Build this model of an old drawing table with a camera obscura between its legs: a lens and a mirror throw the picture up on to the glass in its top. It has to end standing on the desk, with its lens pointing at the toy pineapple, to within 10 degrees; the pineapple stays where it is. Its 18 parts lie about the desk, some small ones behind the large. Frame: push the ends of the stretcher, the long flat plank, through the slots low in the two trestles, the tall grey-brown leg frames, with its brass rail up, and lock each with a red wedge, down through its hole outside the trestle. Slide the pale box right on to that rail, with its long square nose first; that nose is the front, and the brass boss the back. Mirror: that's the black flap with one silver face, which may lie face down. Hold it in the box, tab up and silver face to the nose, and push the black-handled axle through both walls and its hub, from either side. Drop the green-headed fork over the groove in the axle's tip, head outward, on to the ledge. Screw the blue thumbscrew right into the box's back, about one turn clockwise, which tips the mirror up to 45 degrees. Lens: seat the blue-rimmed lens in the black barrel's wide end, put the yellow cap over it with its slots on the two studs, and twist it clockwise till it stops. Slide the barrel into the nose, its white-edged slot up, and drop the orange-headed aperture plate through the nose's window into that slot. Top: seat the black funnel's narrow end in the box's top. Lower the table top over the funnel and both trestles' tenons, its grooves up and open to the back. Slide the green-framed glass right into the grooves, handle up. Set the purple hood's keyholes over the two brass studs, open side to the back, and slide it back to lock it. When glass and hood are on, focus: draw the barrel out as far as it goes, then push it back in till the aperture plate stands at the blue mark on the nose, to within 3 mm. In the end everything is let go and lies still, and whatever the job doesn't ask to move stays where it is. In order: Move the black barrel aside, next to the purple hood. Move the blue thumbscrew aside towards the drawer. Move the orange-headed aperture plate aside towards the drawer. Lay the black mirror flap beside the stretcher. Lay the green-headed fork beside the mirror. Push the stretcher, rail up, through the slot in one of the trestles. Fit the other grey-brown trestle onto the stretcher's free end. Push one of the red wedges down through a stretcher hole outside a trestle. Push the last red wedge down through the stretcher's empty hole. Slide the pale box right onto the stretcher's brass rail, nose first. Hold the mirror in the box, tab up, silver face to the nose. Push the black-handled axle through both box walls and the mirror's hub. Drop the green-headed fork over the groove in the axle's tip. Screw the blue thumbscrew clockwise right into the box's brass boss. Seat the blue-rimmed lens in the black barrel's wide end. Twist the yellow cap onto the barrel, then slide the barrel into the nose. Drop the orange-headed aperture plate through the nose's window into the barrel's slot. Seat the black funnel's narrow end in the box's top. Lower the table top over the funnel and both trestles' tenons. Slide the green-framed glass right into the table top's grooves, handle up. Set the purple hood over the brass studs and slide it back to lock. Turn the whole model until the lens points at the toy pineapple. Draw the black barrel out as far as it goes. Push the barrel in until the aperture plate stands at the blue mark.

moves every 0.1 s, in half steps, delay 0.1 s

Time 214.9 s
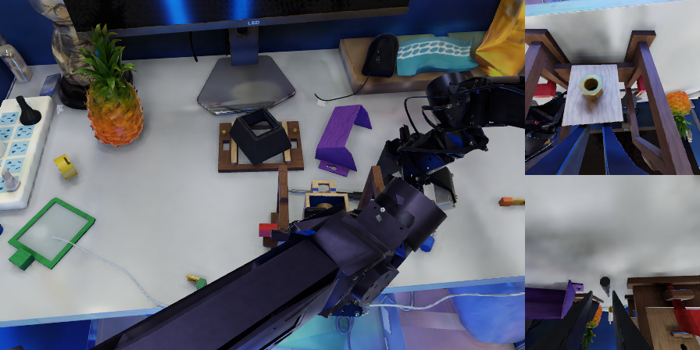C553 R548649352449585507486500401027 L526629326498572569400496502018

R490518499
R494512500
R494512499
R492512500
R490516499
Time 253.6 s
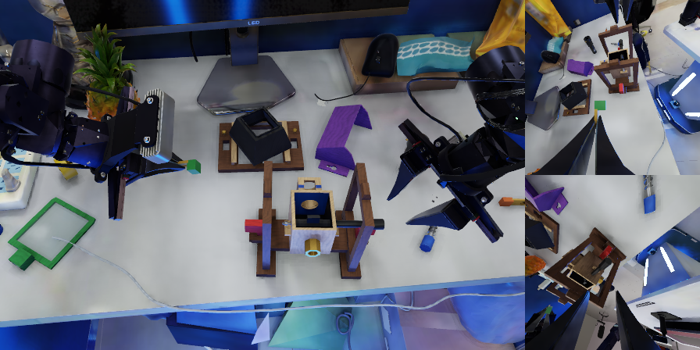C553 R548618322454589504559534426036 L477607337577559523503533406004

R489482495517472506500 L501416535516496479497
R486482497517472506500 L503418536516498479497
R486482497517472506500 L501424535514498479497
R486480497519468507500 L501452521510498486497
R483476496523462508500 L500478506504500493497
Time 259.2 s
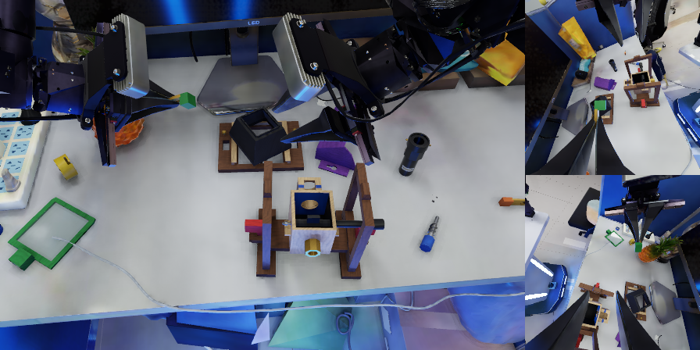C553 R506585332423564499473469591036 L477590345584545532511542410004

R474492512532470504500
R474492512534470505500
R474492512535470507500
R476494513535470507500
R476494513535470507500
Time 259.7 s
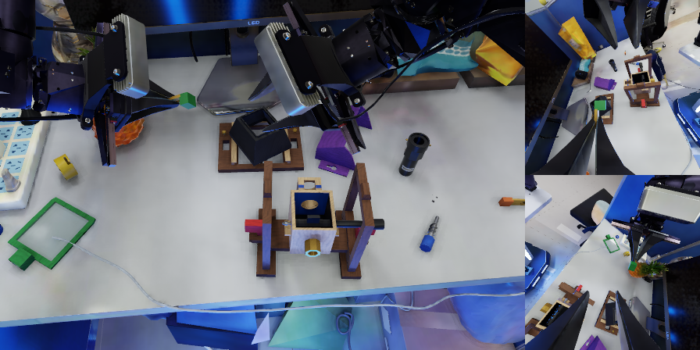C553 R500584335421561497456446571036 L477590345584545532511542410004

R474494512535470507500
R476496513535470507500
R476496513536470505500
R478496513537470507500
R479500511535470507500
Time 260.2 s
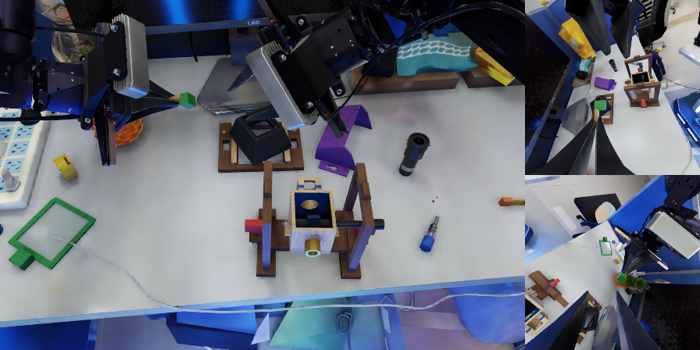C553 R495583337419558495446429545036 L477590345584545532511542410004

R481500512535472507500
R481500512537472507500
R481500512537472507500
R480502514537472507500
R482504514537472507500
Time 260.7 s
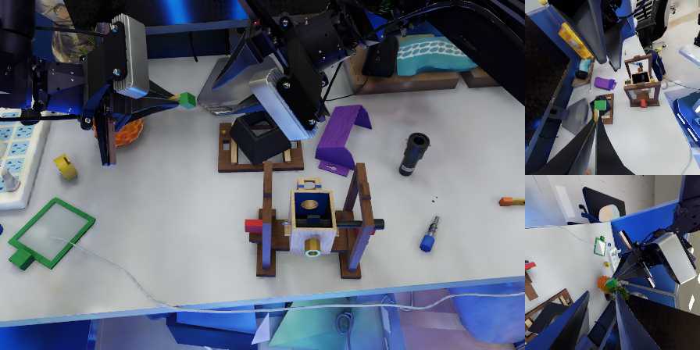C553 R491583340417555492445417511036 L477590345584545532511542410004

R484506513537472509500
R484506513537474509500
R490504508525484506500
R492502508523484506500
R492504508525482506500
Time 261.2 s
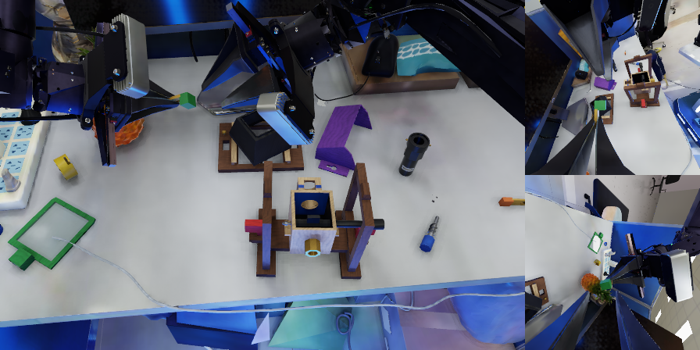C553 R488584342415551490451415479036 L477590345584545532511542410004

R494508509524484504500
R495508511526484504500
R495508513527482507500
R495508511523484506500
R499504506514492503500
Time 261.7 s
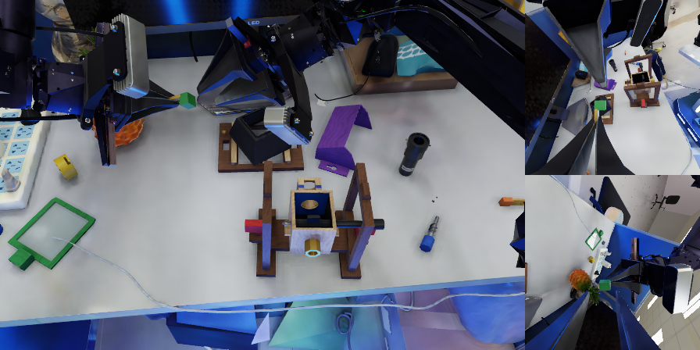C553 R486586344414549488459419459036 L477590345584545532511542410004

R501500504506498501500
R501498502
hold
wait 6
R488504497499504498500
R480506497497506495500
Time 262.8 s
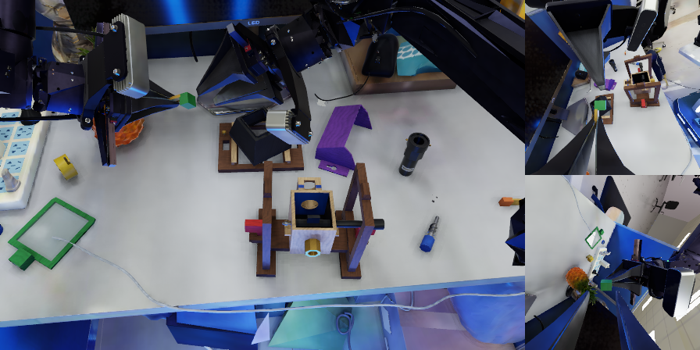C553 R486586344414549489459419458036 L477590345584545532511542410004

R478510498498508493500
R480510499498508493500
R485510502498508493500
R489506501499506496500
R489508501
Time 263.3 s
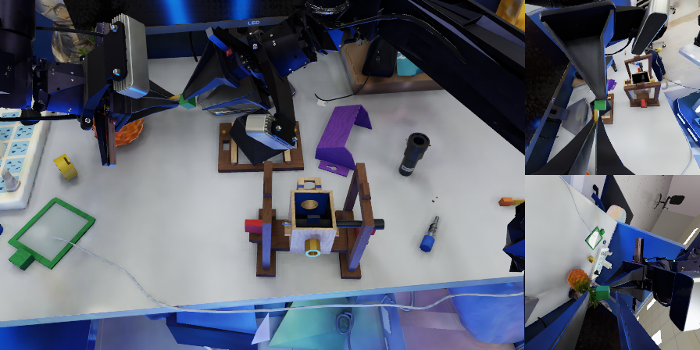C553 R482588343415552491455419461036 L477590345584545532511542410004

R487510501500504498500
R487512501
R491508502499504498464
R497504503500504498464
R499504504500502498478
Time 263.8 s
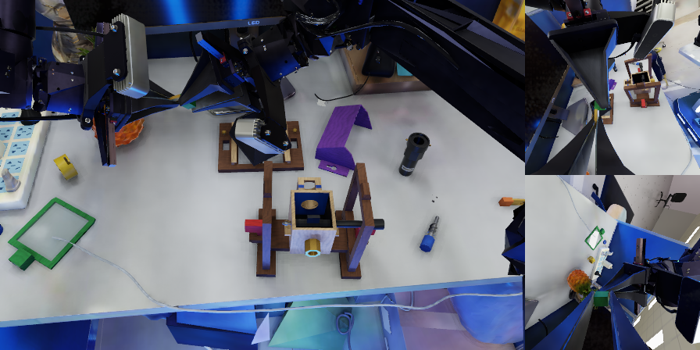C553 R480589343415552492454419462018 L477590345584545532511542410004

R498502501500502498483
R500502502500502498483
R499502504500502498484
R498502501
R500502502
R500504502
hold
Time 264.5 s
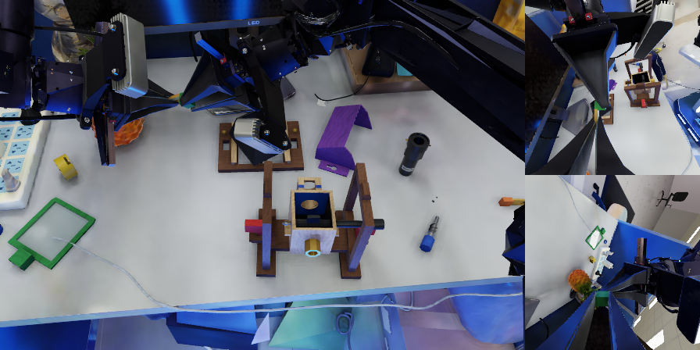C553 R480589343415553492454420462018 L477590345584545532511543410004

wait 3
L502502500500500500514
L502500500500500500514
L502498500500500498511
R499496498
R499496498
R499496498 L498496501
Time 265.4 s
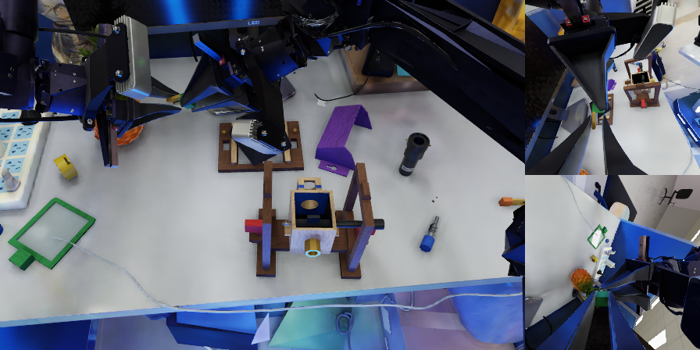C553 R480589344416554494452421463018 L477591345584545532511542410016

R499496496
R500500498 L474486489
R500500498 L450474479
L452474477
R511500490487508493490 L476486488
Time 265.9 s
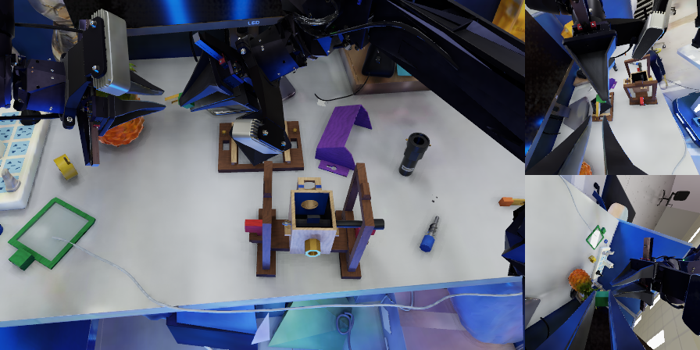C553 R479589343416553493453420462018 L470587343583544533513542410016

R521498483476518488490 L502498492
R531496477470526482490 L505500495
R535492476468530481490 L505502497
R535502476468532479490 L505502497
R537508476468532479490 L505502497
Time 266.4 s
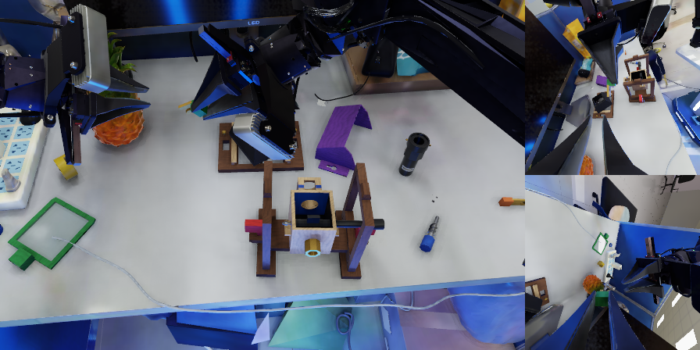C553 R486589338421562494439421492018 L469586342584544532512543410016

R537512476468532479490 L504502499
R537512474470532480490 L502502499
R539516477470534480490
R539518477472534480490
R538520479472534480490
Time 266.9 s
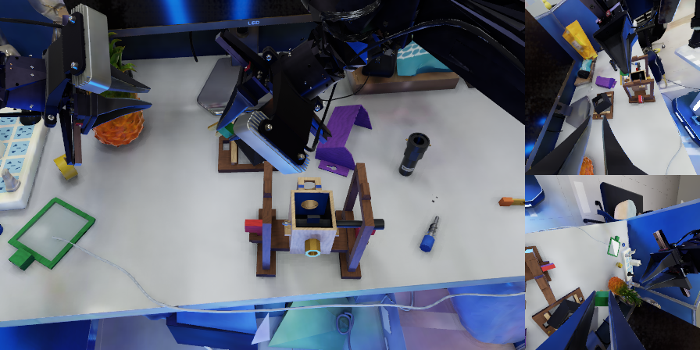C553 R493592332429570496431431522018 L470586342584544532512543410016

R538522479472534479490
R538524479472536479490
R538526479474538479490
R536528480476538480490
R535530484476536480490
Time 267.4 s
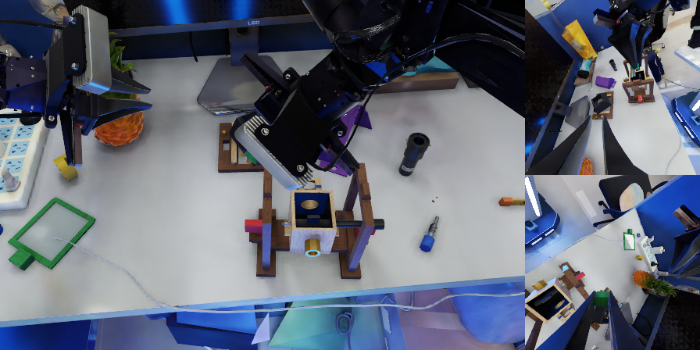C553 R501597327439579497432449553018 L470586342584544532512542410016

R533530486476538480490
R533532486476538480490
R530532487479540478490
R530532489481540479490
R527532490483540479490
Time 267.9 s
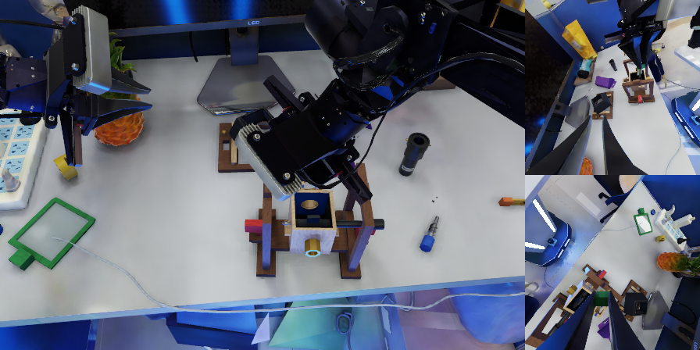C553 R508605324451587498446472580018 L470586342584544532512542410016

R524530494483540479490
R519530497485540480490
R518532501485542478490
R514536503485542478490
R511536505485542478490
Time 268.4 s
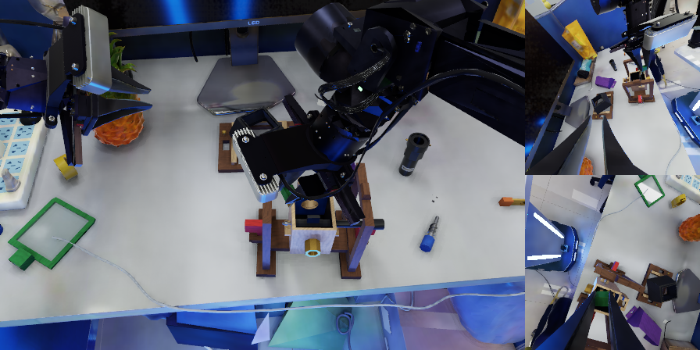C553 R511611324463593499467488594018 L470586342584544532512542410016

R506532510487542478490
R501526513489544477490
R496524516491542479490
R496522517493538480490
R499516512495526486490
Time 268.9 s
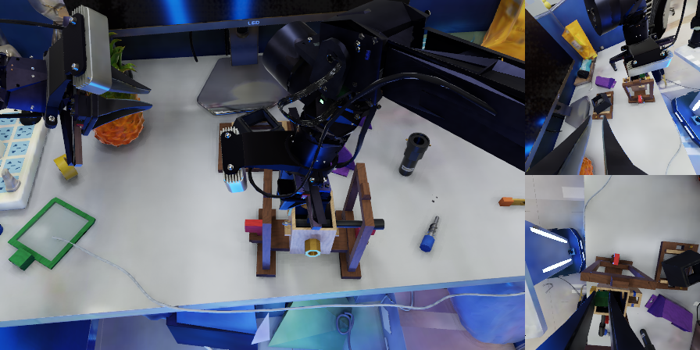C553 R509618327477597499497500600018 L470586342584544532512542410016

R502516507498514491490
R505516503501506494490
R505518505501504494490
R503518505501504494490
R503518503
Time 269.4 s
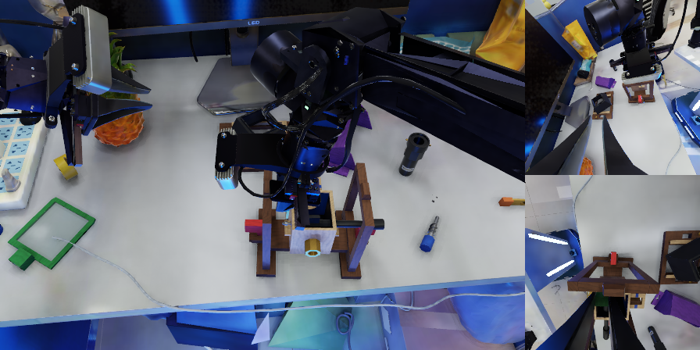C553 R509621327479598499502502600018 L470586342584544532512542410016

R503520503
R505516503
R505510503
R505506503
R505502503
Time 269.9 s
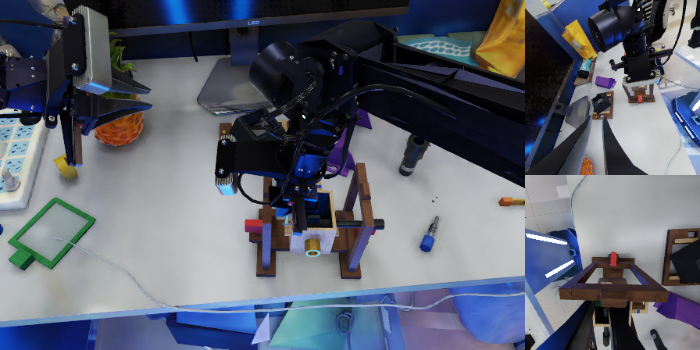C553 R509624327479598498502502600018 L470586342584544532512542410016

R505502503
R505502503
R505502503
R504502501
hold
hold
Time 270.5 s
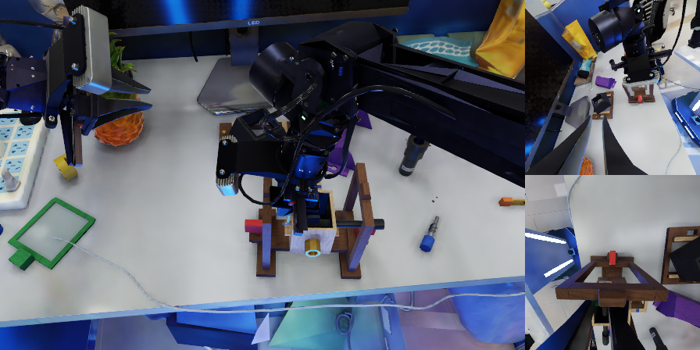C553 R510624327481598499503501600018 L470586342584544532512542410016

hold
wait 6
R502504500
R506510501
R506508501500498498490
R503502503
